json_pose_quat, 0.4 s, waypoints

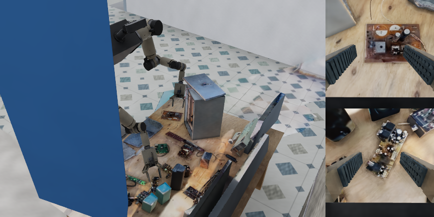R 551 -312 28, 48 -28 -83, -58 -81 -6, 63. L 300 342 67, 18 -49 -85, -94 -34 -1, 75. Camera 1230 -1235 1304, -46 68 -56, 83 56 0
{"right": {"position": [0.551, -0.312, 0.028], "rotation": [0.060, 0.910, -0.300, 0.281], "gripper": 0.063}, "left": {"position": [0.300, 0.342, 0.067], "rotation": [0.152, 0.789, -0.553, 0.222], "gripper": 0.075}}

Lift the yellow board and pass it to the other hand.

{"right": {"position": [0.553, -0.315, 0.014], "gripper": 0.062}, "left": {"gripper": 0.076}}
